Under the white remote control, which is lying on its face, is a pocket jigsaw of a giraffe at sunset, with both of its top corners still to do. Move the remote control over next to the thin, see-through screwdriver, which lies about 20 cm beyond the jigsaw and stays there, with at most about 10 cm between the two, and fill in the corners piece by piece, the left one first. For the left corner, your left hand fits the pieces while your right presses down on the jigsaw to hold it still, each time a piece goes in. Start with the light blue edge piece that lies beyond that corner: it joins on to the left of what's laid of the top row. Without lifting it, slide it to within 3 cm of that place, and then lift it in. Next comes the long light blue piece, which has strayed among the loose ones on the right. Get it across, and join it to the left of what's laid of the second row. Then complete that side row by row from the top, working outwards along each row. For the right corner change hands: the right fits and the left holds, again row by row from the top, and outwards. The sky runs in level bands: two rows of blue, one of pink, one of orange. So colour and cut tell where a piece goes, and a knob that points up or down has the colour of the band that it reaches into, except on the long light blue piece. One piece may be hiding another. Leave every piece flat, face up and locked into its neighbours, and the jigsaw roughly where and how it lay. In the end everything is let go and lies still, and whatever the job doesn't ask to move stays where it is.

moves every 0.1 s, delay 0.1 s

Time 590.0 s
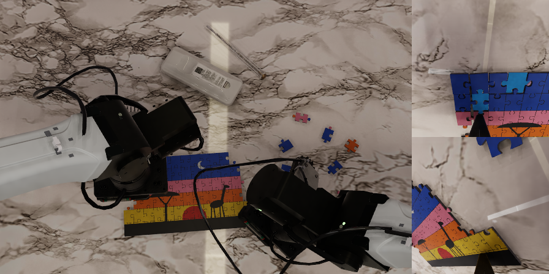C572 R520711293456588520569547445000 L478712304498600499600502507000

R510506502499502495500 L503455502
R510506502499502495500 L503458502502501497500
R510506502499502495500 L501463501502501498500
R510506502499502495500 L501476501
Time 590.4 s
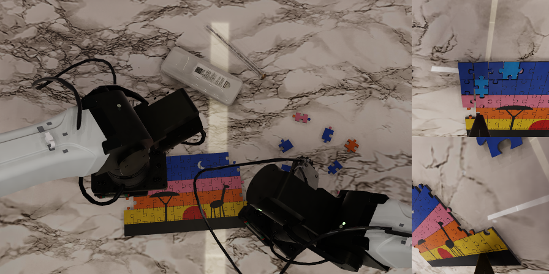C572 R520711293456588520569547445000 L478705304498600499600502507000

R510506502499502495500 L502485502
R510506502499502495500 L504489503501501497500
R510506502499502495500 L505492503501501497500
R510506502499502495500 L505495503501501497500
R510506502499502495500 L505498504502501497500
R510506502499502495500 L505498504502501497500
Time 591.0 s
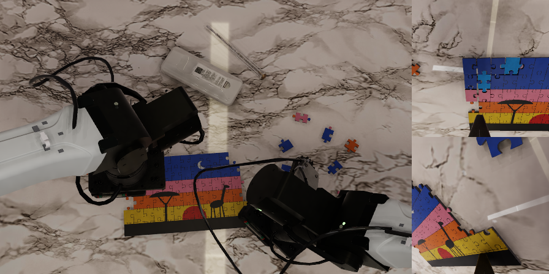C572 R520711293456588520569547445000 L478704304497600499600503507000

R510506502499502495500 L504498503
R510506502499502495500 L502498502
R510506502499502495500 L501497501
R510506502499502495500 L501497501
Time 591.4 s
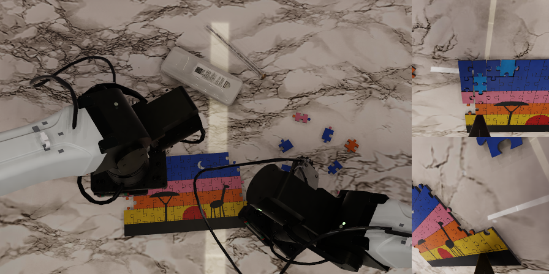C572 R520711293456588520569547445000 L479704304499600499600501507000

R510506502499502495500 L501497501
R510506502499502495500 L501497501
R510506502499502495500 L501497501
R510506502499502495500 L501497501
R510506502499502495500 L500497501
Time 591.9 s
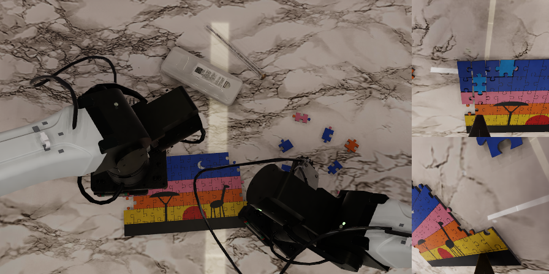C572 R520711293456588520569547445000 L479704304499600499600501506000

R510506502499502495500 L500497501
R510506502499502495500 L501497501
R510506502499502495500 L500497501
R510506502499502495500 L500497501
R510506502499502495500 L500490500
R510506502499502495500 L499483499
R510506502499502495500 L499492499
R510506502499502495500 L499501499
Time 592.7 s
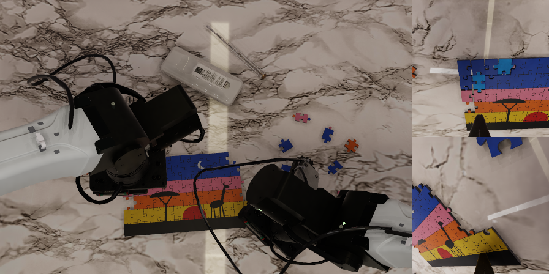C572 R520711293456588520569547445000 L479702304500600500600500506000

R510506502499502495500 L501508499
R510506502499502495500 L501513499
R510506502499502495500 L501515499
R510506502499502495500 L501516499
